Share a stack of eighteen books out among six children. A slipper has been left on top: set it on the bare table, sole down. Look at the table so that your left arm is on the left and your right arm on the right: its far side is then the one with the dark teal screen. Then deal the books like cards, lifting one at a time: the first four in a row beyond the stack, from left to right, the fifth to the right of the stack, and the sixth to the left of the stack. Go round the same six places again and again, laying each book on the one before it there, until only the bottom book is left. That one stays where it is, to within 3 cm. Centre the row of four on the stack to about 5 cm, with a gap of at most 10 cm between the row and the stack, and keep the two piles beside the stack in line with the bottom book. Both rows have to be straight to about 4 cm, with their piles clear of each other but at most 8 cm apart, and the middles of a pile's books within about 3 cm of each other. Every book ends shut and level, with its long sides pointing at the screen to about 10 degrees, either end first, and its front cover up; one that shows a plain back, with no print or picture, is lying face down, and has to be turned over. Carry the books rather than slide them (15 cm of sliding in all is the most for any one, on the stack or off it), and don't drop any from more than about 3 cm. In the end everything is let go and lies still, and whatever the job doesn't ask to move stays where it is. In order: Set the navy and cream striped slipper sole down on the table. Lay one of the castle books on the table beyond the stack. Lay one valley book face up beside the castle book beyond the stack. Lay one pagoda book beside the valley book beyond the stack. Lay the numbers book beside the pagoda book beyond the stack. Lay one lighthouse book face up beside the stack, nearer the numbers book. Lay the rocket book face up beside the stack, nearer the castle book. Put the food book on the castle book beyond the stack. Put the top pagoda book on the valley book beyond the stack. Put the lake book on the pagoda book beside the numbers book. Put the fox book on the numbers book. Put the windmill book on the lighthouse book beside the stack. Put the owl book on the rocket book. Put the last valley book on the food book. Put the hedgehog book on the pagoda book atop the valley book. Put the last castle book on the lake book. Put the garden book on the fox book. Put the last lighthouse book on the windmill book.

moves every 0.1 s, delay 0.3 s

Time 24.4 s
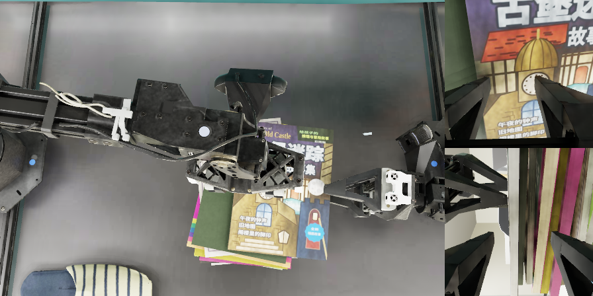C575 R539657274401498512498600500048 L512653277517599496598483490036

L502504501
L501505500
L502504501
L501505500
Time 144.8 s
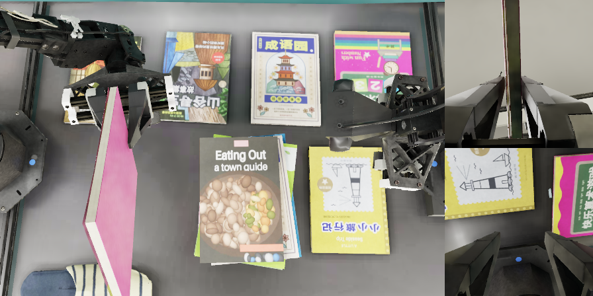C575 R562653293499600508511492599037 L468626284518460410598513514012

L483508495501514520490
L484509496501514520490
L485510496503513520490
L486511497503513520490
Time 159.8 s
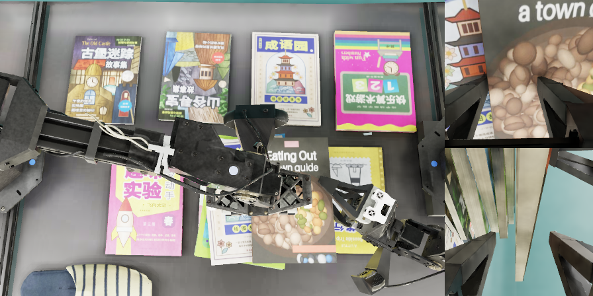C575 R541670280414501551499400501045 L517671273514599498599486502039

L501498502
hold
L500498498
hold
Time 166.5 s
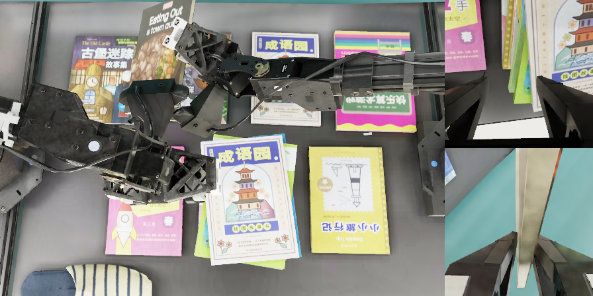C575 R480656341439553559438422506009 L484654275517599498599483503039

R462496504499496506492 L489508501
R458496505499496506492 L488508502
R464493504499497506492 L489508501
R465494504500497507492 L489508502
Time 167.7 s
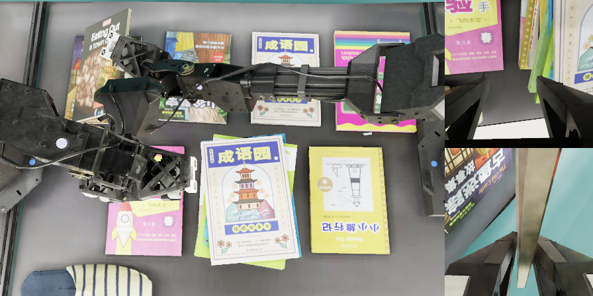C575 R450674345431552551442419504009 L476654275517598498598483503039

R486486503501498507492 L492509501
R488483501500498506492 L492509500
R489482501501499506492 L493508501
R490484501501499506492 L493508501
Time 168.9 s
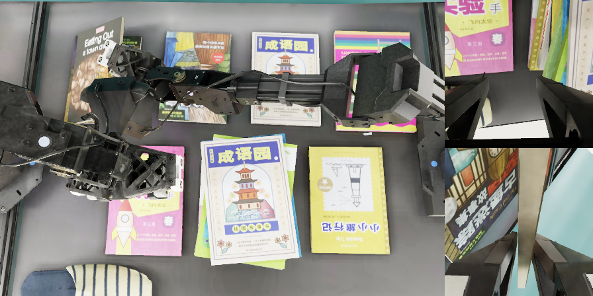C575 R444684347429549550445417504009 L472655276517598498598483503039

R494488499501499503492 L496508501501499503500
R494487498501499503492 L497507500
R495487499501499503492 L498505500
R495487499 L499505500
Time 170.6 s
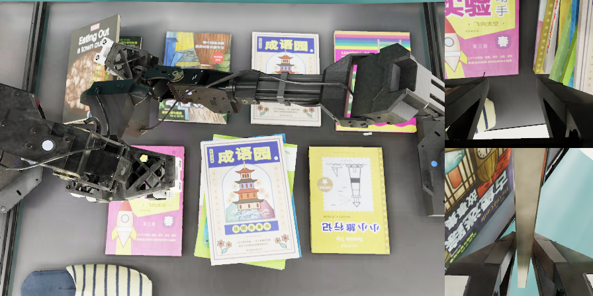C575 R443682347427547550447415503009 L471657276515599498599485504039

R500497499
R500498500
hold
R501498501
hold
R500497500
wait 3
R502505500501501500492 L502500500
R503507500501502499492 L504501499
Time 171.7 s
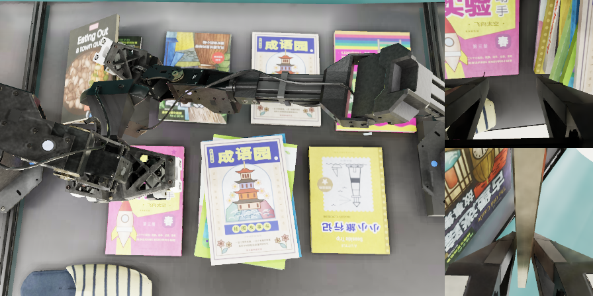C575 R443682347427547550448415503009 L471657276515599499599485504039

R503509501497503499514 L507501499
R503512502493503499507 L509499499
R502514503490503499518 L510497498
R502515504489503499512 L510498498499499499500
R502516506488504499521 L511497498
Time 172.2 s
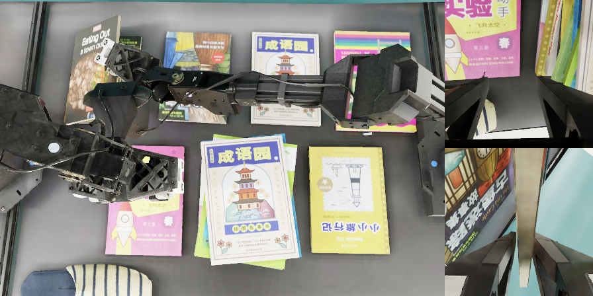C575 R443683347428548550448415506014 L471658276514599499599486504039

R502518507487504499515 L511497497
R503522508487504498522 L511497498
R505526509487505497516 L511497498
R511526507490504497511 L510497499499498499500
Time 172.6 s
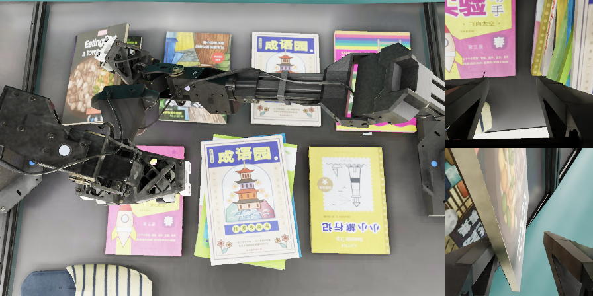C575 R444684346429554546448417517038 L474659275513599499599487504039

R516526506493503497500 L511498499
R523522506496502497500 L511498499
R526509505 L510498499
R529503506 L510497499
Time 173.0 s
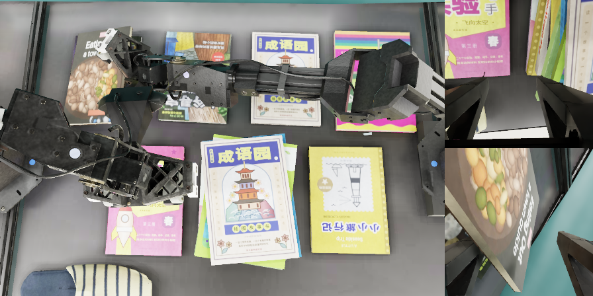C575 R445686347431560542448420529059 L476659275513599499599487504039

R531504506 L511497500500498498500
R526495503501497499500 L511498500
R522486502502496499500 L511497500
R514491501501497498500 L508496500
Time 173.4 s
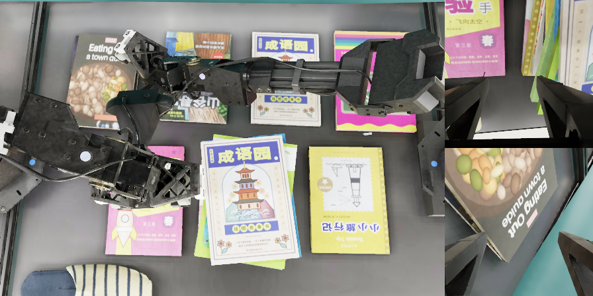C575 R453687347432561541449420533060 L478660274513599499599487505039

R514491500502494500500 L508496499
R516492497502490501500 L509497500
R521487495503485503500 L510498500499498499500
R526488495504482504500 L511497500
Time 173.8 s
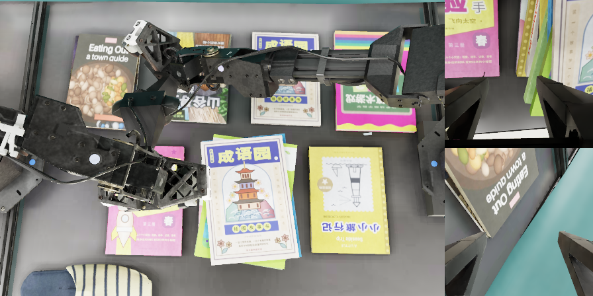C575 R458677346428558539449418528060 L480661274513599499599487506039

R531492491503482504500 L510497500
R533495488503484504500 L510497500
R525504490501489502500 L508496500
R525506489499491502500 L508497501
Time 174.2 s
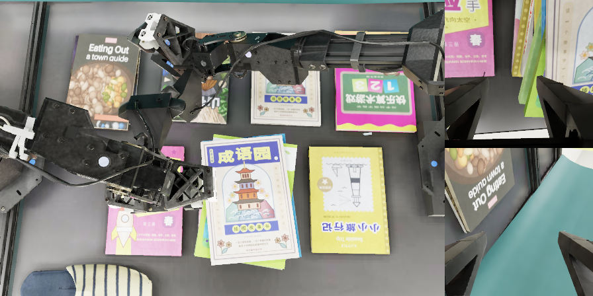C575 R465666342418550527451414513060 L483662273513599499599487506039

R530507486499489501500 L509497501
R527510488499491500500 L508497501
R529510487499491501495 L508497501500498498500
R532512483498490500495 L508496501499498498500
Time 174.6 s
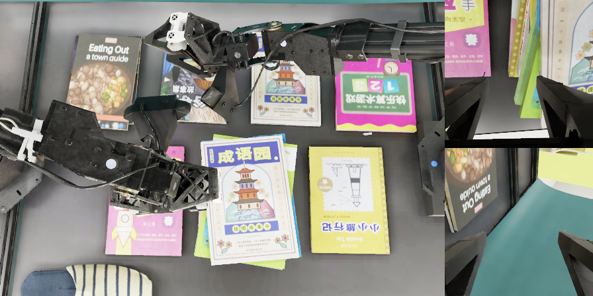C575 R474659337411543515456410502060 L484662273513599499599488506039

R530514485498491500500 L508497501
R531515484498492500500 L507496501
R532516482497492500500 L508496501
R531516481497492500500 L508496501
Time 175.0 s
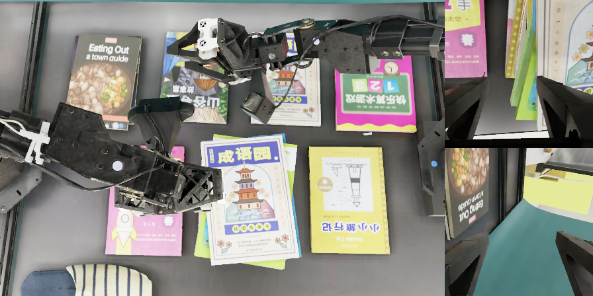C575 R483655330408538503462408496056 L485663272512599499599488507039

R532518481497493500500 L508497501500498498500
R533519479496492500500 L508497501
R532519479495493500500 L507497502
R532520479495493500500 L508497501
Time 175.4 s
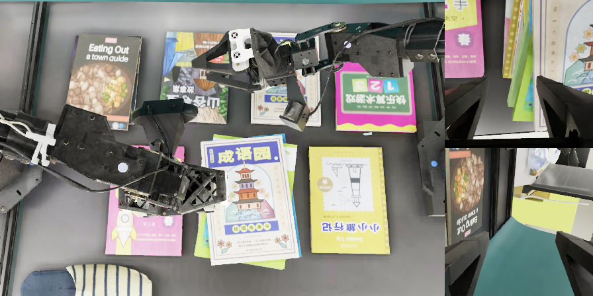C575 R494652323406533493468406492056 L487664272512599499599488508039

R532521478495493500500 L508496501
R532522477495493500500 L508496501
R532522477494494501500 L508496501
R532522476493495501500 L507497501
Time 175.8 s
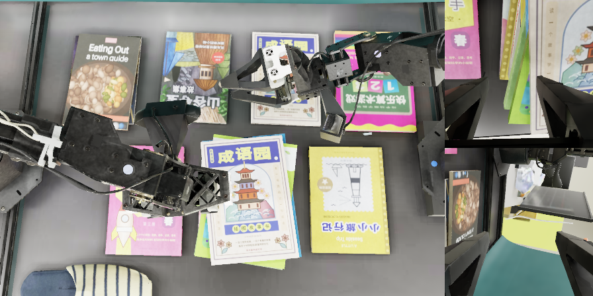C575 R505650313405527482474404490056 L488665272512599499599488508039

R532522476492495501500 L507497501
R531523476492495501495 L507497501499498498500
R531523475492495501495 L507497501
R530522476491496501500 L507497502
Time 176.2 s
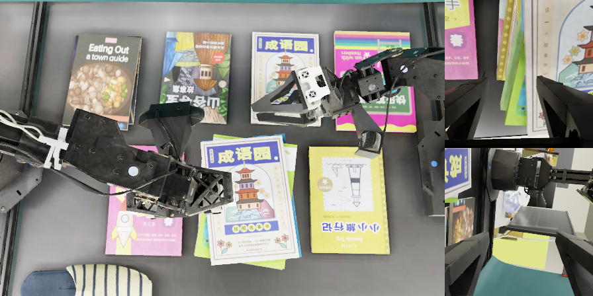C575 R516651304406520472482402491056 L489666272512599499599488508039

R530523475490497501500 L506497502
R530523473490497502500 L506497502
R530524472490497502500 L506497502
R528529475490499501500 L505498502
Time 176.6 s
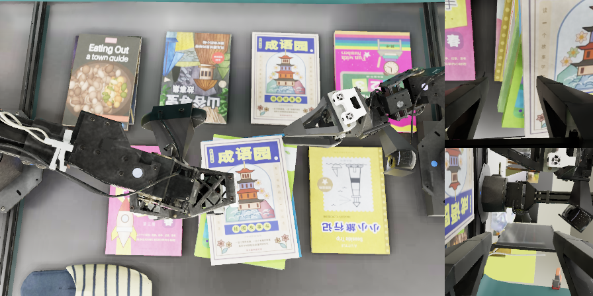C575 R527651294407510465491401495052 L490667272512599499599488509039

R526533475490500500500 L505499502
R516529485492501497500 L505498502
R510531490494502495500 L504499502
R507535494496504494500 L505499502
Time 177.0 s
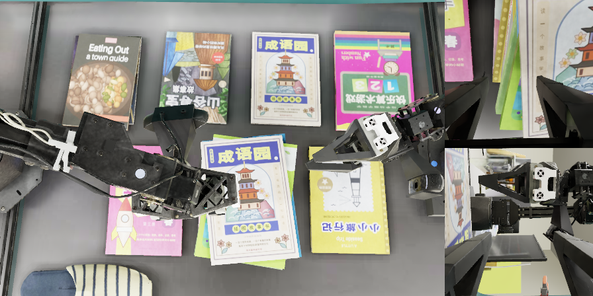C575 R536653284408498461502400500052 L490668271513599499599487509039

R506539492498504493495 L505499502
R505539494499503492495 L504500503
R504536496499503491500 L504498502
R504533499500503491500 L504498502
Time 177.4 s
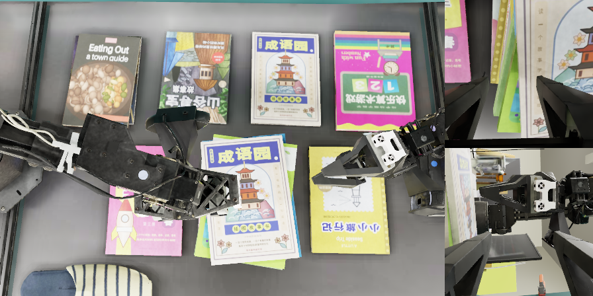C575 R539658280408492462507400503051 L491669271513599499599487509039

R504531498500502491500 L503498503
R505530499500502491500 L503498502
R505529498501502492500 L503498503
R505529498501501492500 L503498503
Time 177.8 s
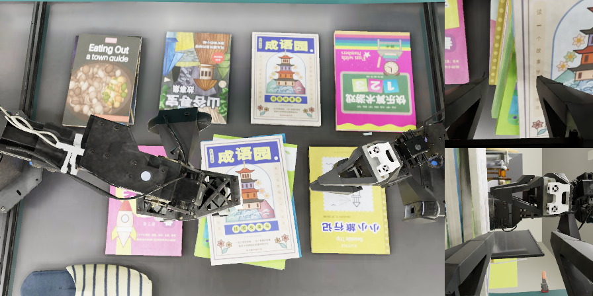C575 R539663278407493465506400502047 L491670271513599499599487509039

R505528498501501492500 L503499503
R505526499500501492500 L502498502
R505522499499501492500 L502497503
R504520500499501493500 L502497503
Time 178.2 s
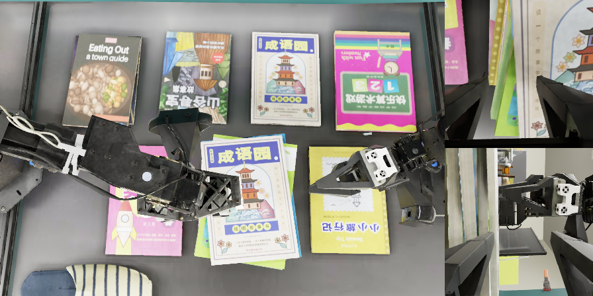C575 R539667278406495466505400499047 L492670271513599499599487509039

R505520500499501493500 L502496502
R505520500499500492500 L502497502
R505520500499500492500 L502496502
R504515501500500494500 L501498501
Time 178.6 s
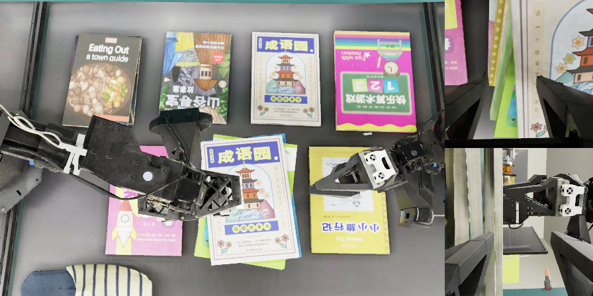C575 R539668278406496467505400499047 L492670271513599499599487509039

R503510501500501496500 L500498500
R502505501 L501497499
R502503501
R502502500
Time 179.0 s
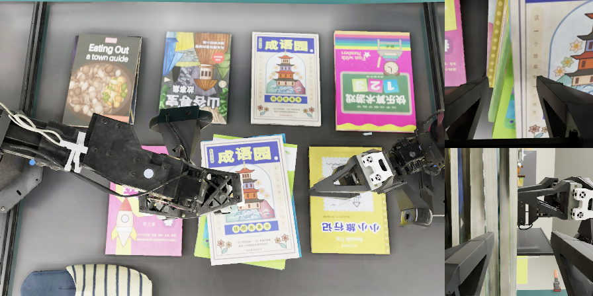C575 R539671277406500466501400499047 L492670272514599499599487510039

hold
hold
hold
L500498500
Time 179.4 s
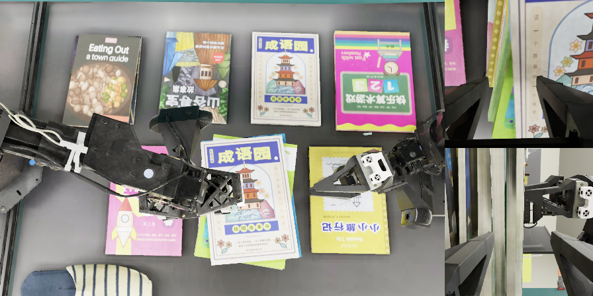C575 R540672278406501467499400499047 L492670272514599499599486510039

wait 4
L500503500
L500506499
L500506500
L498507500
L497509501
L497511501
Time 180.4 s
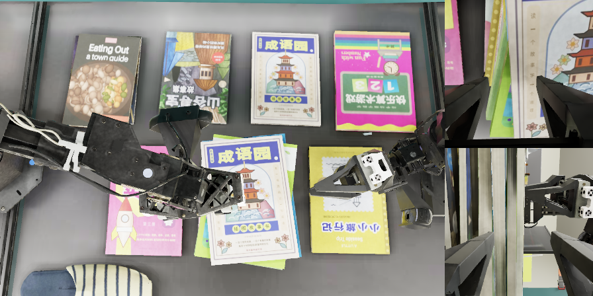C575 R540672278406501467499400499047 L493670272515599498598485510039

L497512500
L497512500
L496514501501500503500
L496514501501500503500
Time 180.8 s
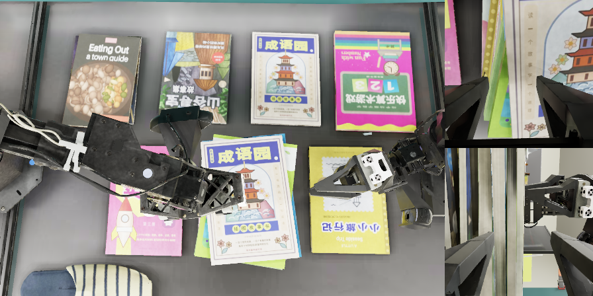C575 R540672278406501467499400499047 L493670272516599498598484510039

L496515501501500503500
L496516501501500503500
L496516501501500503500
L496516501501500503500
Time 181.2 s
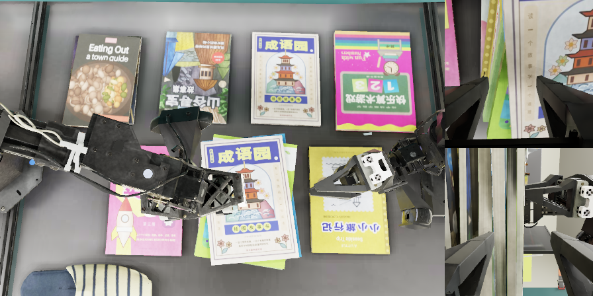C575 R540672278406501467499400499047 L493671272517599498598484511039

L496516501501500503500
L496515501501500503500
L496516501501500503500
L500500500500500500500
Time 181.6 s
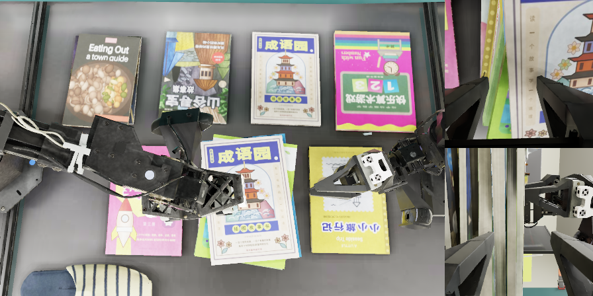C575 R540672278406501467499400499047 L494672271517599498598484511039

L500500500
hold
hold
L506502501
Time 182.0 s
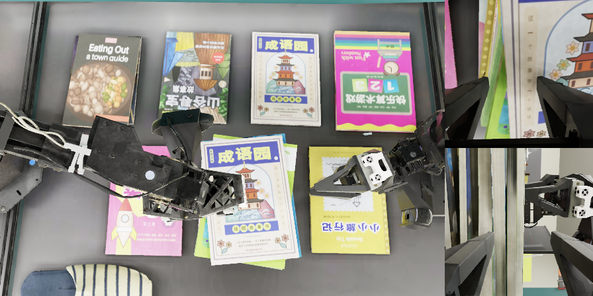C575 R540672278406501467499400499047 L494673271517598498598483511039

L514501502
L518503503
L519505504
L524504504
L529505504
L521505504
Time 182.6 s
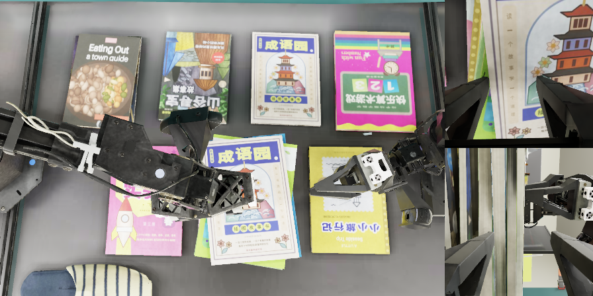C575 R540672278406501467499400499047 L498671272518598498598483511039

L518505504
L519504504
L519504504
L514504504
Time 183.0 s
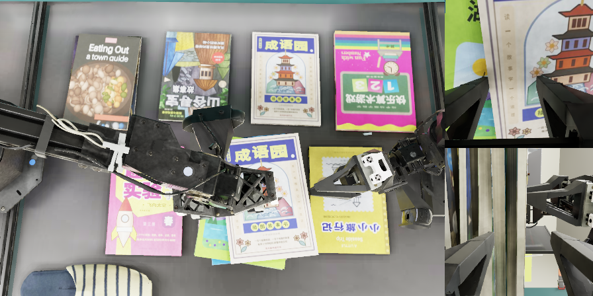C575 R540672278406501467499400499047 L506671272517598498598483511039

L512504503
L511504504
L511504503
L510503503
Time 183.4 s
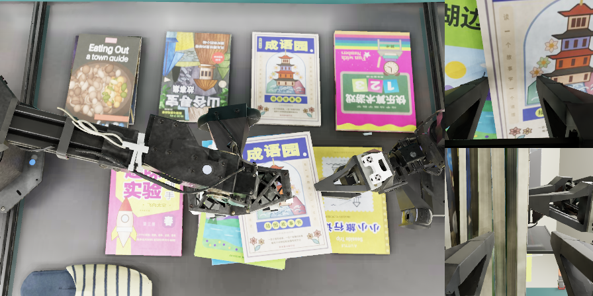C575 R540672278406501467499400499047 L511671273517598498598483511039

L510503503
L510504504
L508504503
L505504503
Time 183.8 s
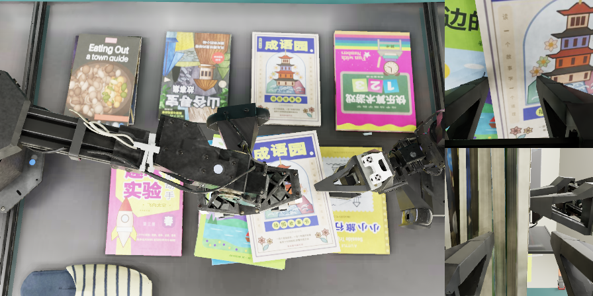C575 R540672278406501467499400499047 L514671273517599498598483511039

L503504503
L502504503
L502504502
L502504503
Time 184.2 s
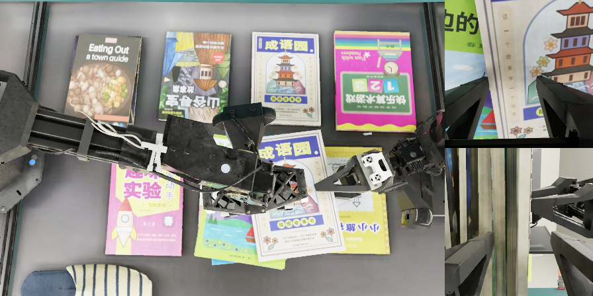C575 R540672278406501467499400499047 L516671273517599498598483511039

L502503502
L501502501
hold
hold
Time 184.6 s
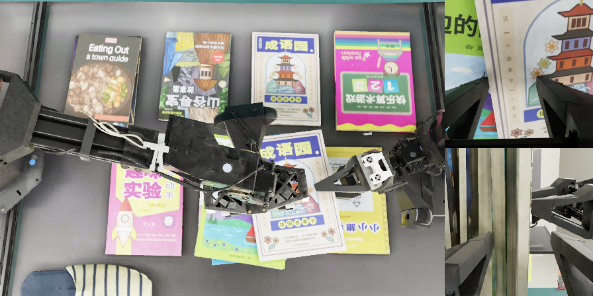C575 R540672278406501467499400499047 L516672273517599498598484511039

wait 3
R500499500500500500460
R500499500500500500460
R500498500500500500467
R500497500500500500487
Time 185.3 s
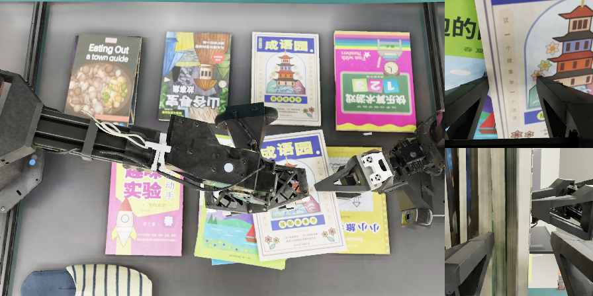C575 R540672278406501467499400499040 L517672274517599498598484511039

R500496501500500500492 L493487499
R500494500500500500492 L487473499
R500493501500500500492 L483464499
R499489502 L475460497
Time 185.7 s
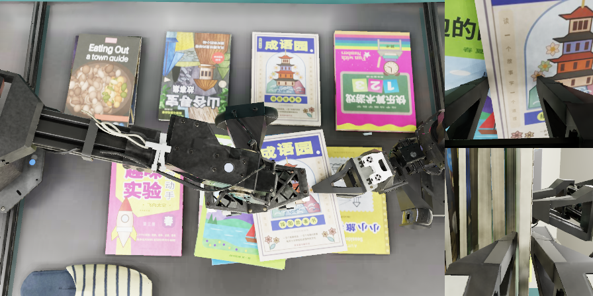C575 R540672277406502467498400499009 L516672274516599498598484511039

R499486501 L469464497
R500487502 L471470495
R497485504499501501492 L467476495
R493484506497501500492 L462480495
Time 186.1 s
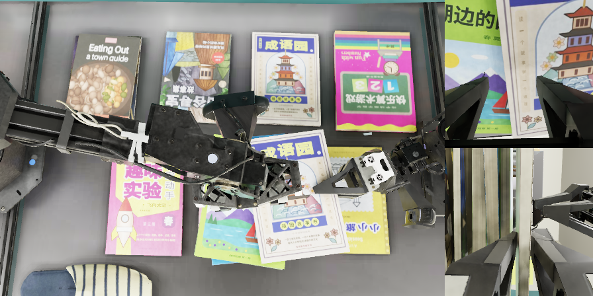C575 R540670277406503466498400499009 L511663275516599498598484511039

R492485506 L466482495
R486483512496501500492 L464485496
R478479517494500499492 L459488496
R477479519495501499492 L464490497
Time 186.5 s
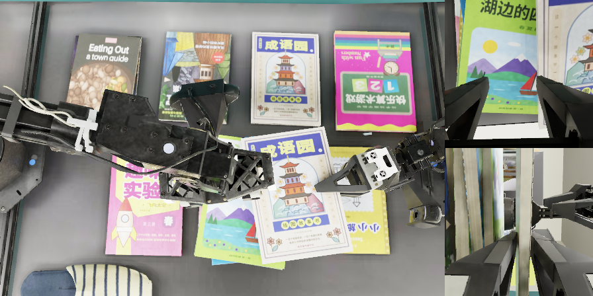C575 R540666277406503465496400502009 L501654275517599498598483512039

R477478524496502500492 L465492498
R475476527496502500492 L464495498
R473474532496503499492 L463495498
R473473536498504500492 L462496499
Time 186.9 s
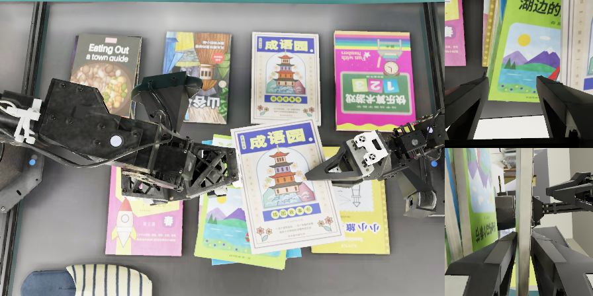C575 R535661281407504464492401510009 L490650275517598498598483511039

R475474537499504500492 L462499500
R476474538499504499492 L462501500
R482480528500503500492 L473502498
R482482529501503500492 L485503497
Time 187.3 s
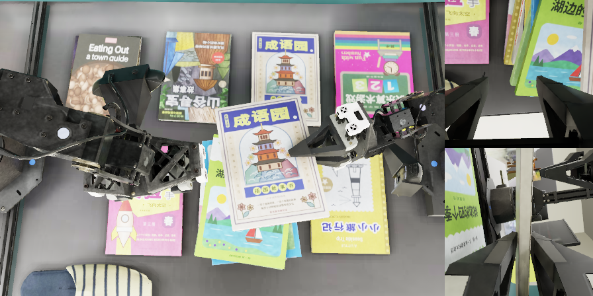C575 R527655290406506466488402516009 L479647276518598498598482512039

R479483533501503499492 L492505497
R477481540501504498492 L494505496
R475487543502504496492 L495505497
R474493543503503495492 L495505497
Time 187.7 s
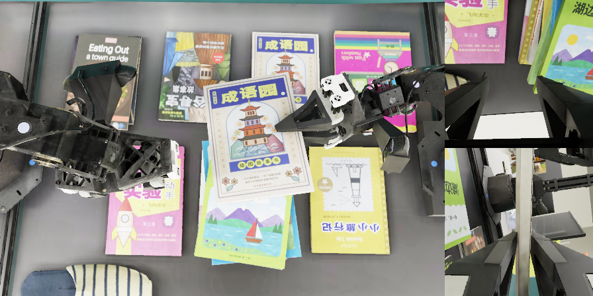C575 R522651299406509467485403518009 L472646277519598498598482512039

R476494538503503496492 L496503497
R475499538504503495492 L498502498
R474504537504503493492 L499501499
R475505537504503494492
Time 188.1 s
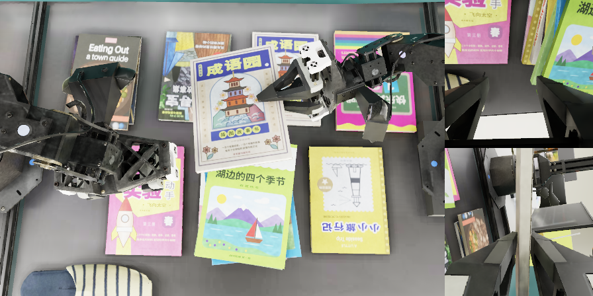C575 R515649311406516469477404517009 L471647277518598498598483511039

R475508536505503494492
R474511535505503494492
R474513536505503493492
R474515534506503494492
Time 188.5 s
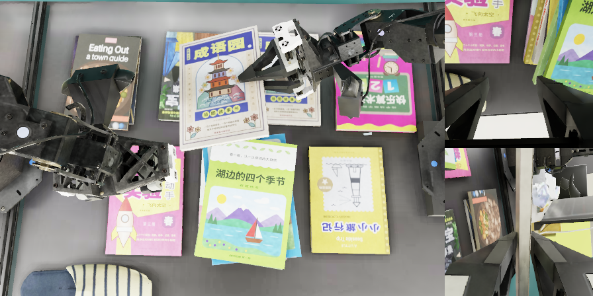C575 R508654321409528471467407514009 L471647276517599498598483511039

R474516533507503494492
R474518532507503494492
R476518528507503495492
R479517523506502497492
